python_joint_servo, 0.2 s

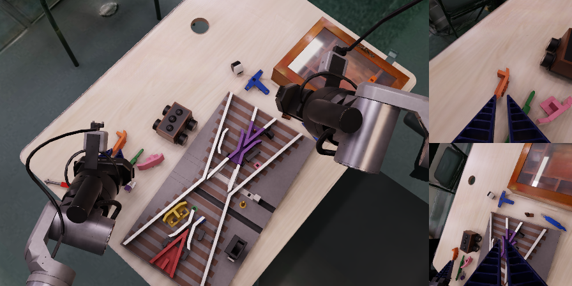R joints -18 -84 23 -119 -49 52 9, 434 -367 191, 61 -6 -79, -62 -65 -44, 10. L joints -54 17 -52 -50 33 25 71, 568 -18 36, 63 -42 -66, -55 -84 1, 18. Camera 169 -56 1024, 29 -16 -94, -48 -88 0
right.servo_j([-0.312, -1.460, 0.405, -2.079, -0.852, 0.914, 0.150])
right.gripper.move(0.010)
left.servo_j([-0.949, 0.291, -0.916, -0.872, 0.579, 0.442, 1.240])
left.gripper.move(0.018)

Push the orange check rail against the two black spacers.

left.servo_j([-0.987, 0.259, -0.942, -0.759, 0.677, 0.378, 1.309])
